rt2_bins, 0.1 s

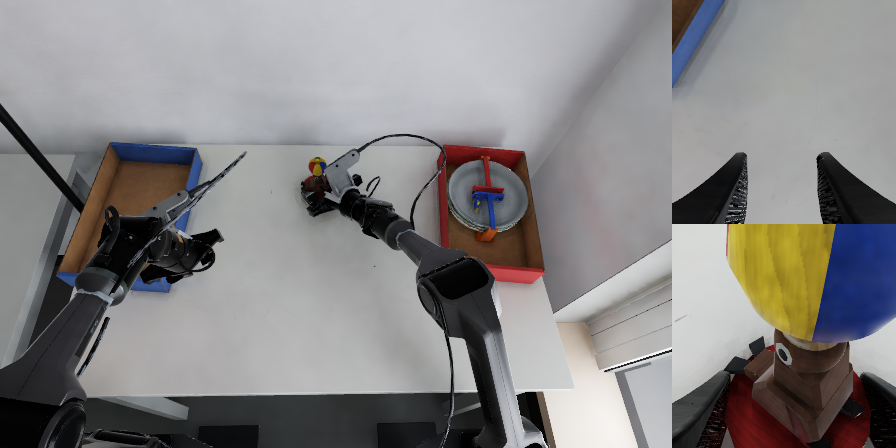R 552 17 17, 62 58 -53, 67 -74 -3, 71. L 310 230 122, 23 -10 -97, 49 -84 21, 40. Camera -3 1 850, 48 -3 -87, 1 -100 3

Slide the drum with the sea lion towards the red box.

0 118 123 128 128 128 126 173 126 136 125 132 131 141 146
